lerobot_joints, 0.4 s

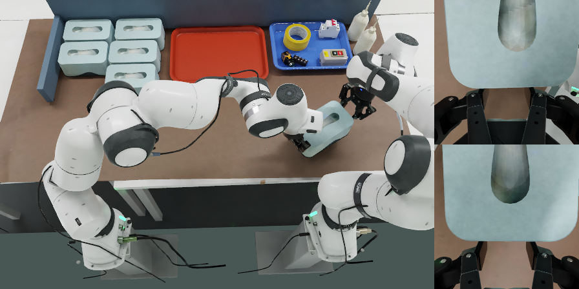R joints -2 -26 -15 -154 3 120 -135, 332 -474 107, -13 19 -97, 86 50 -2, 52. L joints -62 26 -16 -99 10 140 -19, 227 -277 90, 4 -25 -97, -86 -50 9, 51. Camera -292 11 1175, 43 -1 -90, -2 -100 0
{"right_j1.pos": -1.9, "right_j2.pos": -25.9, "right_j3.pos": -15.1, "right_j4.pos": -153.6, "right_j5.pos": 3.0, "right_j6.pos": 119.6, "right_j7.pos": -134.9, "right_grip.pos": 59, "left_j1.pos": -62.2, "left_j2.pos": 26.0, "left_j3.pos": -16.0, "left_j4.pos": -99.0, "left_j5.pos": 9.5, "left_j6.pos": 139.8, "left_j7.pos": -18.6, "left_grip.pos": 59}

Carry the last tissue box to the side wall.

{"right_j1.pos": 2.4, "right_j2.pos": -28.5, "right_j3.pos": -10.9, "right_j4.pos": -157.0, "right_j5.pos": 9.1, "right_j6.pos": 119.3, "right_j7.pos": -128.9, "right_grip.pos": 60, "left_j1.pos": -57.1, "left_j2.pos": 18.8, "left_j3.pos": -17.8, "left_j4.pos": -108.4, "left_j5.pos": 6.0, "left_j6.pos": 149.2, "left_j7.pos": -11.6, "left_grip.pos": 59}
